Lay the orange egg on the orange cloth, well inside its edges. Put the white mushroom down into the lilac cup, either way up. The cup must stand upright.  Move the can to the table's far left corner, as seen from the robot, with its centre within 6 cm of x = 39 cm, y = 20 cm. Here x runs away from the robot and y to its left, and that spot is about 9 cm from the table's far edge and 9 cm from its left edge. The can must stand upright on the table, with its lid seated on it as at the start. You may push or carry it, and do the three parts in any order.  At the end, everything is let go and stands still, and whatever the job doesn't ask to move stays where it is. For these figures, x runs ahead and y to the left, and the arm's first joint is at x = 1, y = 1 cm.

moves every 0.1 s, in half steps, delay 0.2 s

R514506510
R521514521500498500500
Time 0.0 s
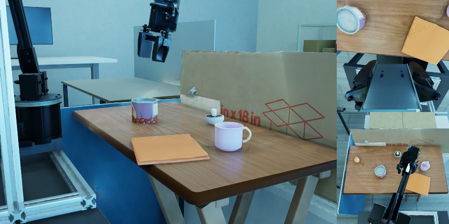C511 R489507428484599502448490585056

R551524542500496494476
R572534562498494492476
R584544575498492492485
R588548579498492492500
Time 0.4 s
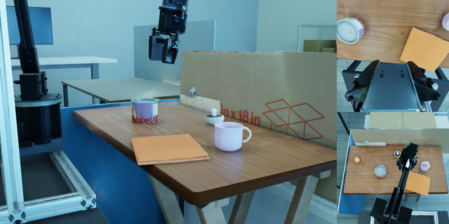C511 R496509432489599503447492585041

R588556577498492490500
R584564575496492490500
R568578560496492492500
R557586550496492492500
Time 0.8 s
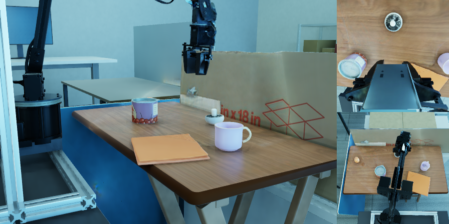C511 R515517447498600503444496583033

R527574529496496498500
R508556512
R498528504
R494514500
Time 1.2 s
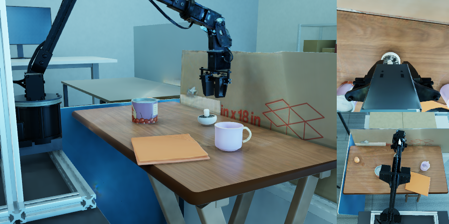C511 R525531455503600503442499581033

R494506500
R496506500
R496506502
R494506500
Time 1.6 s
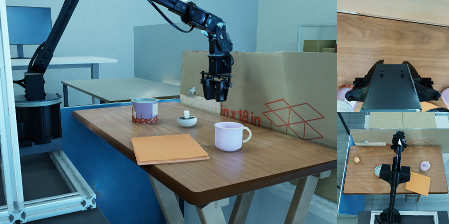C511 R525532455503600503441499581033

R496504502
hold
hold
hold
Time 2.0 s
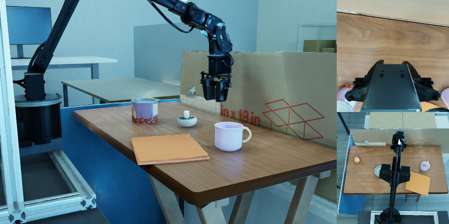C511 R525532455503600502441500581033

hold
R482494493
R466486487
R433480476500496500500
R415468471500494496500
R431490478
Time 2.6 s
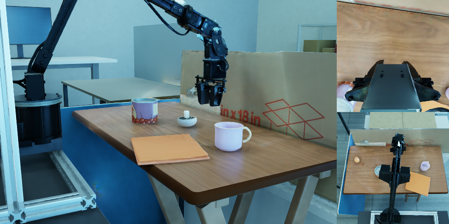C511 R520534454500600501441499581033

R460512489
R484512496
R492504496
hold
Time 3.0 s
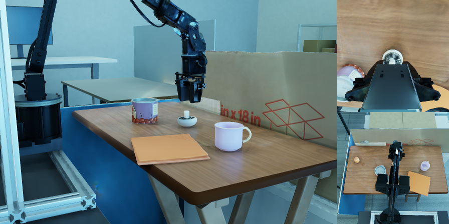C511 R510533450503600501440501580033

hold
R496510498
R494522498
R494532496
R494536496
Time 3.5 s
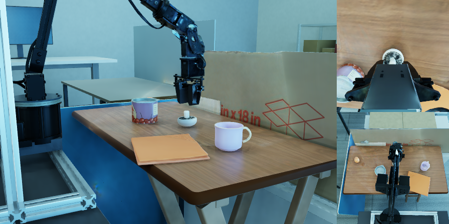C511 R509534450503600502440501580033

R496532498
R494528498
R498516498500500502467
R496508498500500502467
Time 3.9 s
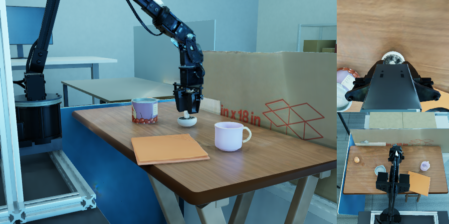C511 R509539450505600502440501580033

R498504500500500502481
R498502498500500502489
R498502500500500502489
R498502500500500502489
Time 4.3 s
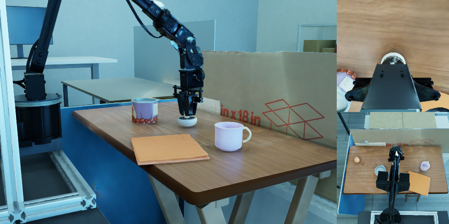C511 R509540450504600502440501580012

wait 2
R500484498
R500466496
R515442464
R532428435502498498490
R551430404502498494490
R558444386502500494490
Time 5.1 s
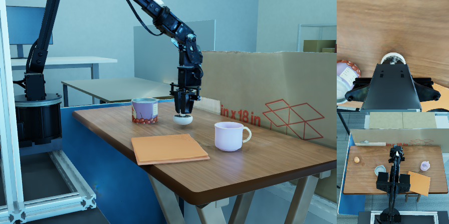C511 R507536446498600499438499578012

R558460380502500496490
R558468376
R552482384500502496490
R545496393
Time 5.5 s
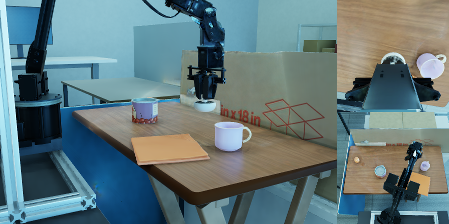C511 R518526425502600501435501576012

R528514433
R515526464
R506516486
R506502496
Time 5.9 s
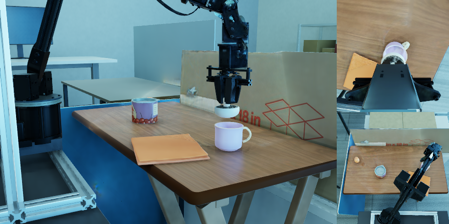C511 R525526407503600501436501577012

R504496498
R504496498
R504494498
R504494498
R504496500
R504496500
hold
R502508502
R502516506
R498526504
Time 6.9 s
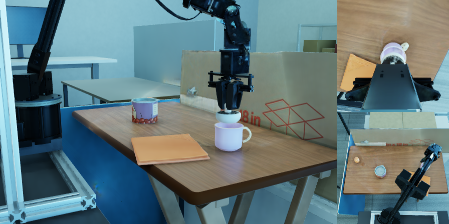C511 R526528407503600501435502576012

R496534504
R496532502
R492532502
R492522502
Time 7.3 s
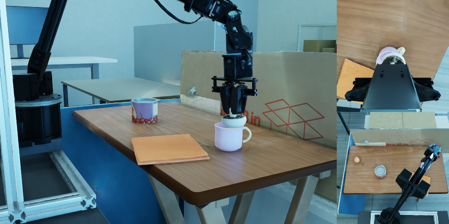C511 R528531407506600500436504576012

R492512502
R492508502
R494506502
R494506502
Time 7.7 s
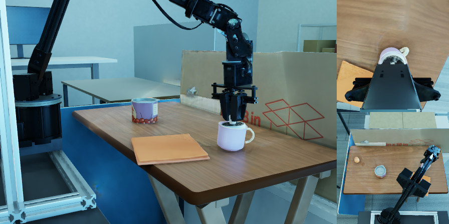C511 R528533407506600500436504576012

R494504502
R496504502
hold
hold
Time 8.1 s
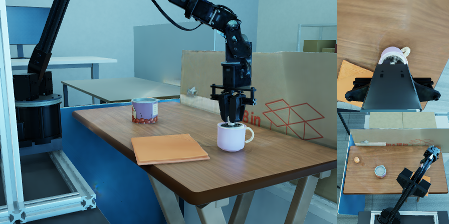C511 R527534407505600500436503576012

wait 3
R500500500500498500514
R500500500500498500514
R500500500500500500512
hold
hold
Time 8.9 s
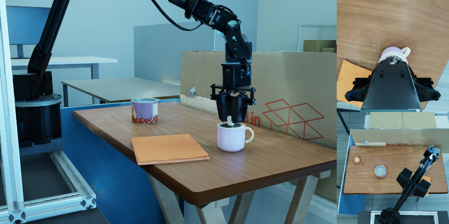C511 R527534407505600500435503576024

hold
R500482500500500500527
R500464500500500500527
R489448528500500500517
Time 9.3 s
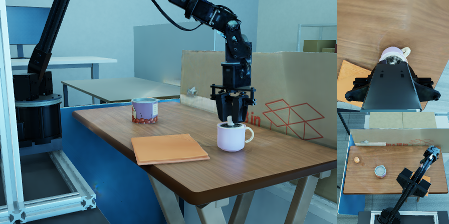C511 R527534407505600500435503576030

R478444553
R467450591500494496500
R454468615500492496500
R444486622500492500500
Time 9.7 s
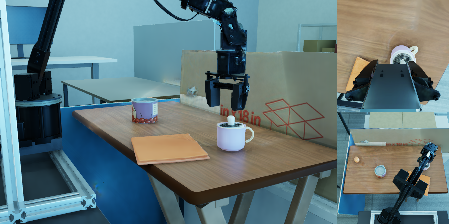C511 R524527414502600501435501576052

R446488624500492498500
R448492622500492496500
R448494624500490496500
R448494624502490498500
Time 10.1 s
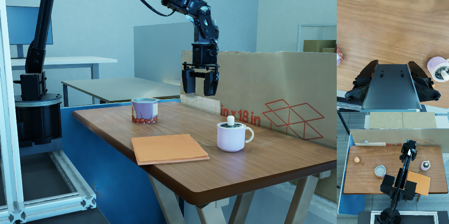C511 R513525438501600501432500574052

R448494622502490498500
R448494622500490498500
R448494624500490498500
R448492626502490498500
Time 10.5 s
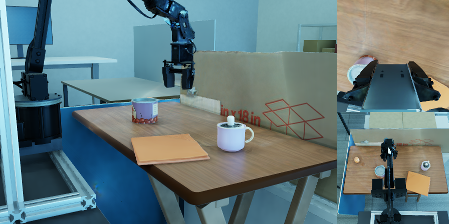C511 R502525462501600501429500570052

R446498622500492500500
R448502624500492498500
R448508624502492498500
R453532609500492500500
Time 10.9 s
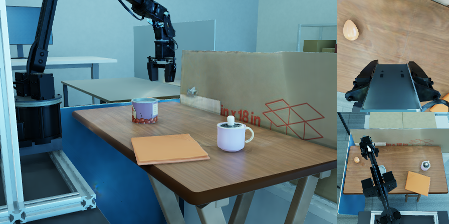C511 R492524486502600502426500567052

R459552595500494500500
R478556553
R491548522
R504522506
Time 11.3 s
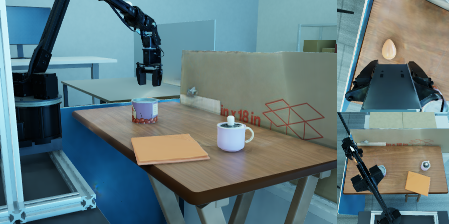C511 R482531506501600502423500564052

R506504502
R506498502
R506496502
R506496502
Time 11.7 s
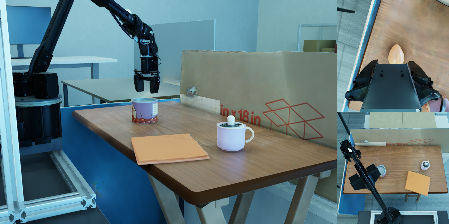C511 R481535508501600502422500563052

R506496502
R506498502
R504500500
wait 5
R504512500
R510524498
R510536496
R506542496
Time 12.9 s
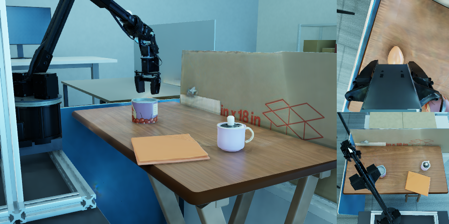C511 R482536509502600503423499564052

R502536498
R498528498
R496516498498498502468
R496508496498498502468
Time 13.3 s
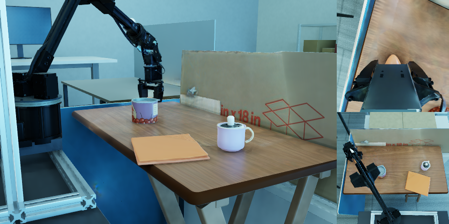C511 R484542509502600504424499565052

R498504498498500502479
R498504498498500502490
R498502498500500500490
R498502498500500500490
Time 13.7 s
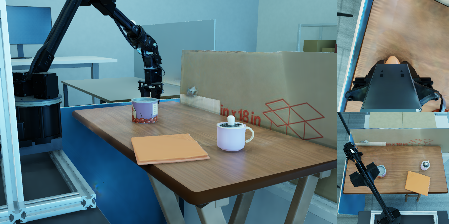C511 R484544509502600504424499565030

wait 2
R498480498
R498460498
R501420478500496500490
R507390460500494500490
R516394424504494498490
R519422389504494498490
R520460365500494500490
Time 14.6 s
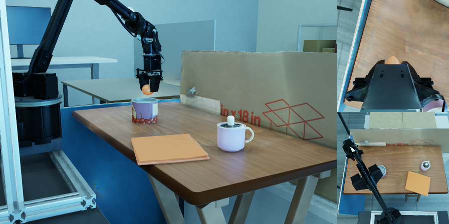C511 R484531503501600501421500562030

R522480363502494498490
R520490363504494498490
R520492361502492498490
R522492359502494498490
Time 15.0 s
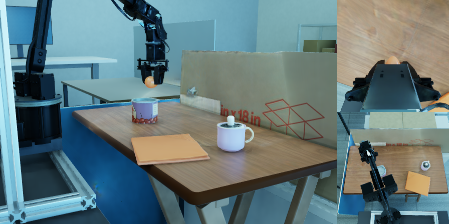C511 R488526477500600500417500556030

R522494361502494498490
R522494361502496496490
R520496361502496498490
R520498361502496498490
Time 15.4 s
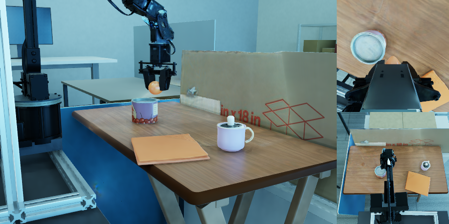C511 R492526449500600501413500549030

R520502359502496496490
R518526366500498498490
R516548374500500498490
R509566418500500500490
